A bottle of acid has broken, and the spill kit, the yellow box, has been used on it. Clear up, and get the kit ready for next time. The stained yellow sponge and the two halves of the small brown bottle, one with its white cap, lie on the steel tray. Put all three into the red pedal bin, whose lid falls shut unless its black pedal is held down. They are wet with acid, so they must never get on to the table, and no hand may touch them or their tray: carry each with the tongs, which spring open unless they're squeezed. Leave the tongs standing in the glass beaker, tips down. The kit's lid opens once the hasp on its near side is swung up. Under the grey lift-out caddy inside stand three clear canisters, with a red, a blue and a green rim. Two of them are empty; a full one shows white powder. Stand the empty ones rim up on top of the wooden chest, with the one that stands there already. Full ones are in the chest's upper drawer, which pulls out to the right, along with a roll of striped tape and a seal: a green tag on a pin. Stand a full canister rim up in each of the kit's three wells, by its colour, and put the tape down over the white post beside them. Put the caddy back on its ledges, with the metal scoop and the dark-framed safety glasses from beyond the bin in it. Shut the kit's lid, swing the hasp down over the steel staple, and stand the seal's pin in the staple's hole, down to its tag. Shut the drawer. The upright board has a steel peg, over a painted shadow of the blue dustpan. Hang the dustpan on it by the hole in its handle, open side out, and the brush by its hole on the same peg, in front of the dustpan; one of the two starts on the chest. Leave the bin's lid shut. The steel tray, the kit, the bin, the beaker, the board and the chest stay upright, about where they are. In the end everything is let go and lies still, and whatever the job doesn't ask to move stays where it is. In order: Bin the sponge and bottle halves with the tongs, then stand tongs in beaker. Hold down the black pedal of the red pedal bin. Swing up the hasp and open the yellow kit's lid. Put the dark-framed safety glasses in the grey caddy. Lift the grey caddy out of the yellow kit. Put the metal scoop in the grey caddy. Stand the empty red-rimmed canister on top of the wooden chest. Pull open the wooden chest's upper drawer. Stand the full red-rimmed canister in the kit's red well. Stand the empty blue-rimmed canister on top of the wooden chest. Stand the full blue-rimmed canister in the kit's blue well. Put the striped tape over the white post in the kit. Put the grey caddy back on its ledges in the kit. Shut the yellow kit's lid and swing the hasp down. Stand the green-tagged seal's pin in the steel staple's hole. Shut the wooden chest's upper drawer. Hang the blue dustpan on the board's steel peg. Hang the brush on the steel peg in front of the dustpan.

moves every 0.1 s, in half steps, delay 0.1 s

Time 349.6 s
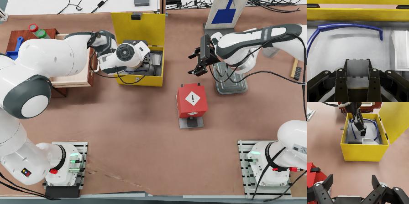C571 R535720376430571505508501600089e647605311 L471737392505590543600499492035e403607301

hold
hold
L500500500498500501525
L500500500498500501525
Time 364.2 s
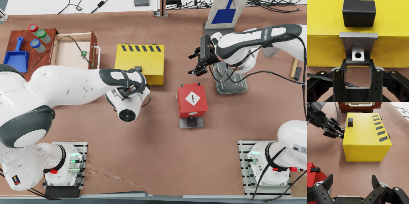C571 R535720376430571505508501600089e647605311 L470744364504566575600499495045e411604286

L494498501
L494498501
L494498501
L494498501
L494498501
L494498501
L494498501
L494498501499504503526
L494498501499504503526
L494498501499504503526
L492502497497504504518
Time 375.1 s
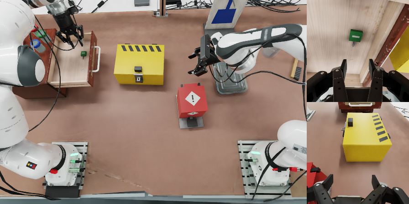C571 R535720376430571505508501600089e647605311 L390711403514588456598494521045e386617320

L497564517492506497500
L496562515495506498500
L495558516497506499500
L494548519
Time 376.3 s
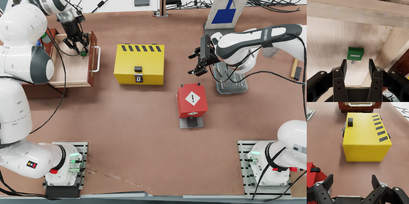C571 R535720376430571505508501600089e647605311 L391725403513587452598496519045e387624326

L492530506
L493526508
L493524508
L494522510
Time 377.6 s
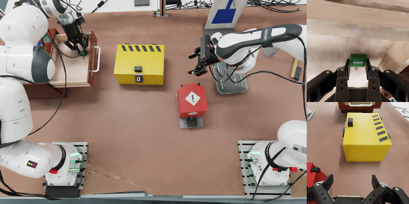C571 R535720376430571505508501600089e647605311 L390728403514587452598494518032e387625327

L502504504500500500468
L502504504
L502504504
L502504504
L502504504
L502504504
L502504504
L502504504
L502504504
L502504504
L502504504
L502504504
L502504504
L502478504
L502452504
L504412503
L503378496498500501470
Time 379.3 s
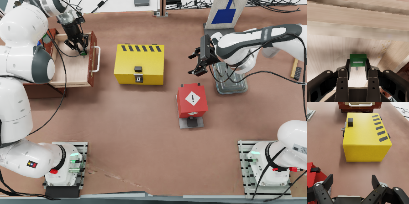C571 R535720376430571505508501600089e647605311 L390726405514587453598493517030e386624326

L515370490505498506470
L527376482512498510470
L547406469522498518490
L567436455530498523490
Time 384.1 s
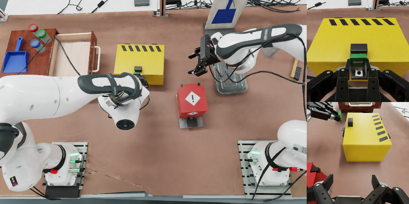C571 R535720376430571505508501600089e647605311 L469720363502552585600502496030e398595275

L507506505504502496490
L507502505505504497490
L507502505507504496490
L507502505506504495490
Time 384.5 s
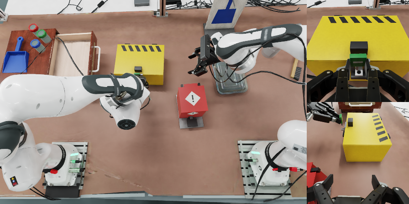C571 R535720376430571505508501600089e647605311 L470722363502552585600502496030e401596277

L504498504506504495490
L504492504506504495490
L505488502505504497490
L505486502505504497490
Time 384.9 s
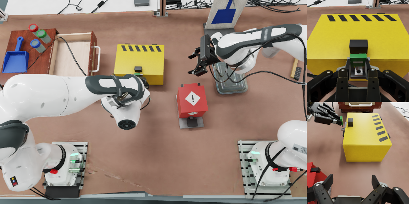C571 R535720376430571505508501600089e647605311 L470724363502552586600502496030e402596277

L505484502505504497490
L504486500505504497490
L503486501504502496490
L501490497
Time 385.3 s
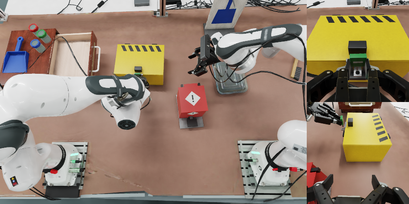C571 R535720376430571505508501600089e647605311 L470723364503551586600502495030e402596277

L498492496
L498492496
L497494495
L497494495
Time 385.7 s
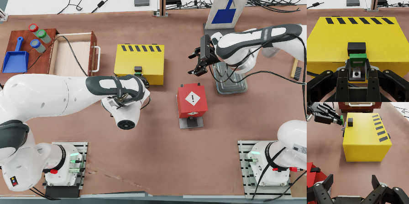C571 R535720376430571505508501600089e647605311 L471723364504550587600501495030e402596277

L497494495
L497494495
L497494495
L496496496
L494498496
L494498496
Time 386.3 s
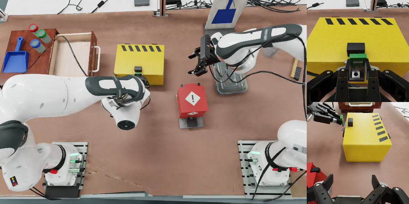C571 R535720376430571505508501600089e647605311 L471722364504550587600500495030e401596277

L495500498
hold
hold
hold
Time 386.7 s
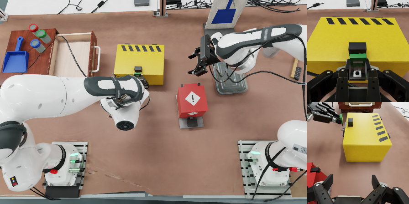C571 R535720376430571505508501600089e647605311 L470722364504550587600500495030e401596277

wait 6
L503506501
L503510501503500501490
L502514499
L500520500
L500524500
L501528502503500501490
L504526503
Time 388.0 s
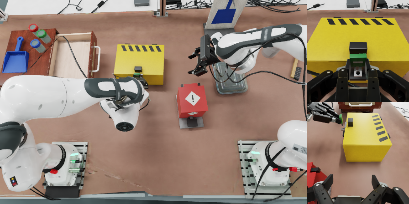C571 R535720376430571505508501600089e647605311 L470722363505549587600500495030e401596276

L504524503
L506522504
L506520504
L506518504
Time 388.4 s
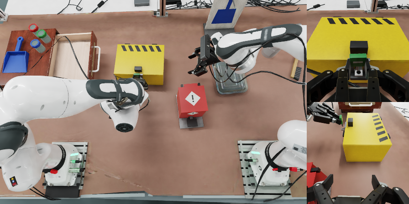C571 R535720376430571505508501600089e647605311 L469723363505548588600500495030e402596277

L506518504
L506518504
L509514504
L511508504
L511502504
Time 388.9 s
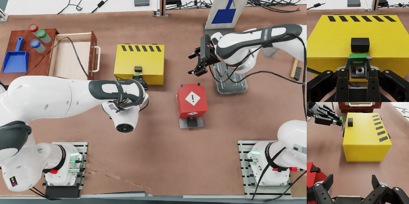C571 R535720376430571505508501600089e647605311 L469725363504548588600501495030e403597277

L508498503
L504496503
hold
L496498500
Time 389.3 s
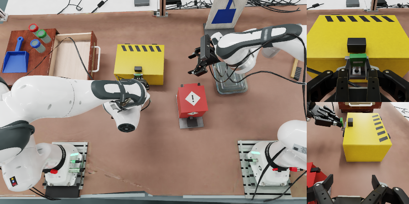C571 R535720376430571505508501600089e647605311 L471726364505548588600500495030e404598278

L496498500
L496500500
L496500500
L496500500
L496500500
L496500500
L496500500
L496500497
L496500497
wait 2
L496500497
L496502496
L496506496
L496508496
L498512496
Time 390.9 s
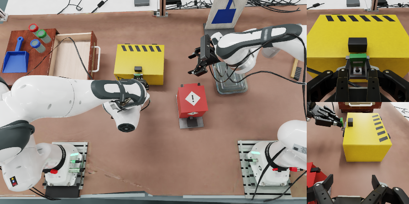C571 R535720376430571505508501600089e647605311 L470726363504548588600501495030e404598278

L499514498
L501516502
L501520502
L501524502
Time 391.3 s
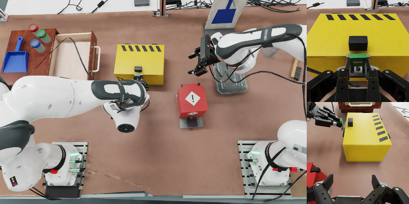C571 R535720376430571505508501600089e647605311 L470727363504548588600501495030e404598278

L501526502
L501530502
L501532502
L501536502
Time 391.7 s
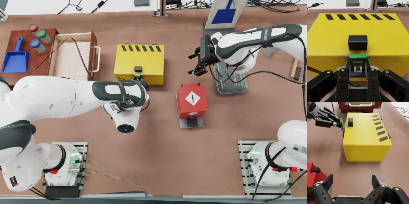C571 R535720376430571505508501600089e647605311 L470727363505547588600500494030e405598278

L499538503
L499534503
L499528503
L501524502
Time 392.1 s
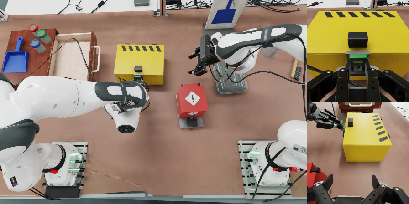C571 R535720376430571505508501600089e647605311 L470729363505548588600501494030e406599279

L501520502
L501518502
L501512502
L501506502
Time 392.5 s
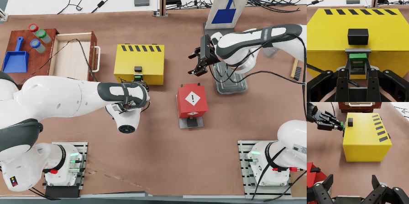C571 R535720376430571505508501600089e647605311 L470731363504548588600500495030e408600279

L501504502
L501504502
L501504502
L501504502498500501521
L501504502498500501521
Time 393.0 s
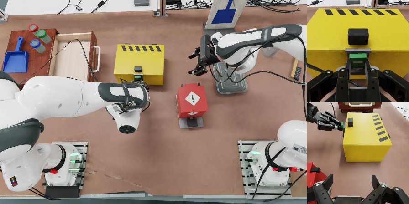C571 R535720376430571505508501600089e647605311 L470731363504547588600500495030e408600280

L501504502498500501521
L503502501500500500513
L507494501
L510488502
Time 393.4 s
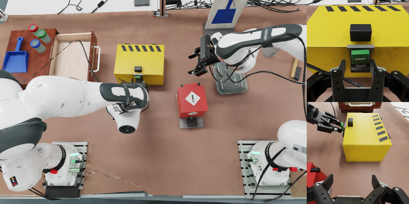C571 R535720376430571505508501600089e647605311 L469734363503548588600502495050e409601280

L510486502
L506488499
L503492496
L500494496
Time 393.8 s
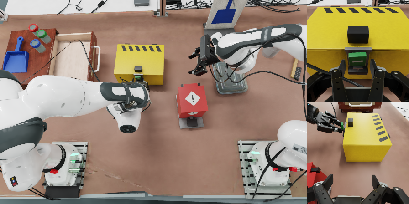C571 R535720376430571505508501600089e647605311 L470733364504548588600501495050e409601280

L498494496
L498494496
L498494496
L496480475
L496468453
L487456435495500503500
L473446429491496505500
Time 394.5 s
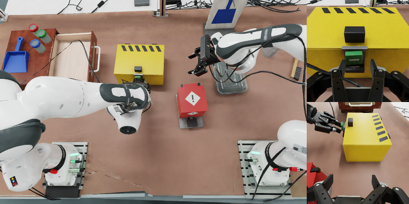C571 R535720376430571505508501600089e647605311 L472731360506548587600499494050e407599278

L455440447483492511484
L444438465474488515484
L434438484464486518485
L427438497456484520500
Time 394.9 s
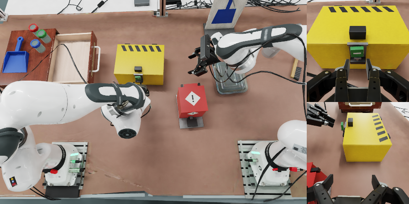C571 R535720376430571505508501600089e647605311 L469724353500555583600504498034e399595274

L422440506454484521500
L422442506452484520500
L424448505452484520500
L428454505452486520500
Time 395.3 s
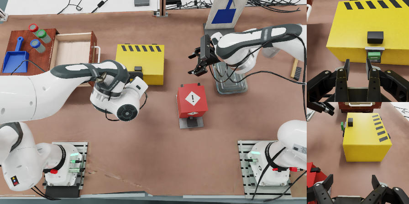C571 R535720376430571505508501600089e647605311 L459714354485575565599515505034e387591271

L428462521454484523500
L428470534453484526500
L429486549455484527500
L430500562457486526500
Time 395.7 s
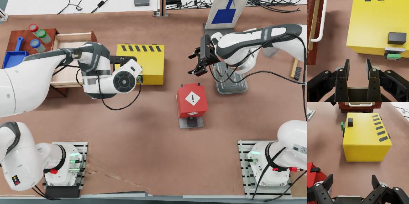C571 R535720376430571505508501600089e647605311 L448707358473585545596527508034e382590270

L447514556465488524500
L455528561467490523500
L458538564467490523500
L455540570465490524500
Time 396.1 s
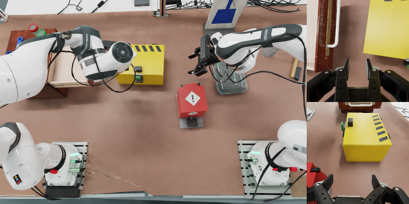C571 R535720376430571505508501600089e647605311 L438707367463588531593537508034e386591275

L468534556472492521500
L467534559472490521500
L465534560471490519500
L464532561470490520500
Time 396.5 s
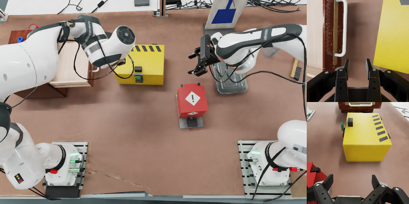C571 R535720376430571505508501600089e647605311 L431710376454587520589546507034e393595283

L459534565470490520500
L459538565470490520500
L464542554472492516500
L469546545475494513500
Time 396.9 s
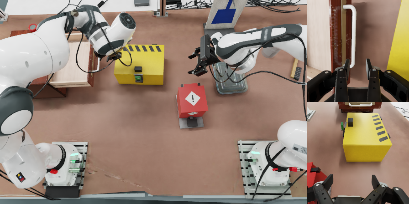C571 R535720376430571505508501600089e647605311 L424713386446584508584553505034e400600291

L472550530480494510500
L473550518481494507500
L474550506485496505500
L476550501487496505500
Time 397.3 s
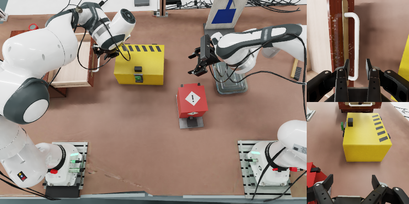C571 R535720376430571505508501600089e647605311 L419719390443582503582557504034e404605297

L485540496489498501500
L487538497491498500500
L490538498493500499500
L489538496493500499500
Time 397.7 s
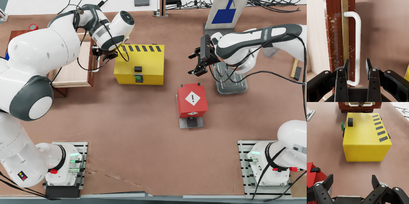C571 R535720376430571505508501600089e647605311 L417722390442581502581558504034e404607299

L487540496493500499500
L486542494493500499500
L486538494493500499500
L486536494493500499500
